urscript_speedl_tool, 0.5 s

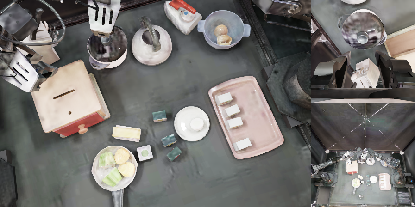R -146 553 354, -32 95 1, -4 0 -100, 45. L -265 527 240, 35 84 41, -76 0 65, 46. Camera 709, -2 97 26, 100 2 0

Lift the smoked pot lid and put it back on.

halt
